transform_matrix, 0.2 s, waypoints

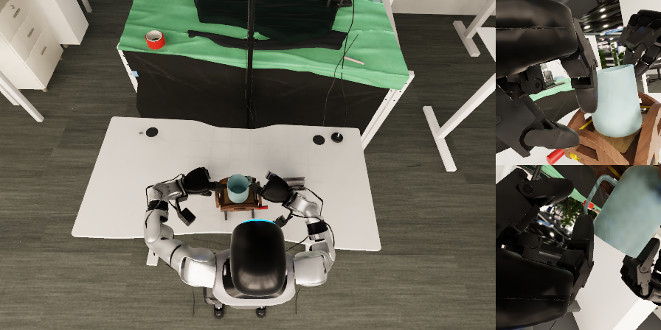R 309 -35 208, 68 36 -64, -5 89 45, 25, tips 3 66 131, 1 100 126, -44 44 62. L 298 130 184, 29 -43 -85, -6 88 -47, 24, tips 17 -65 130, 16 -94 132, -33 -36 59. Camera -133 37 1129, 50 -3 -87, -1 -100 2
right matrix: -0.729 -0.048 0.683 0.309 0.275 0.893 0.357 -0.035 -0.626 0.448 -0.638 0.208; gripper: 0.025; thumb: 0.003 0.066 0.131; index: 0.001 0.100 0.126; middle: -0.044 0.044 0.062
left matrix: -0.954 -0.065 0.292 0.298 -0.192 0.882 -0.430 0.130 -0.230 -0.467 -0.854 0.184; gripper: 0.024; thumb: 0.017 -0.065 0.130; index: 0.016 -0.094 0.132; middle: -0.033 -0.036 0.059

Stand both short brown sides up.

right matrix: -0.729 -0.044 0.683 0.309 0.285 0.888 0.362 -0.036 -0.622 0.458 -0.635 0.191; gripper: 0.031; index: 0.002 0.099 0.126
left matrix: -0.954 -0.063 0.292 0.299 -0.194 0.876 -0.442 0.130 -0.228 -0.479 -0.848 0.187; gripper: 0.031; index: 0.016 -0.093 0.132
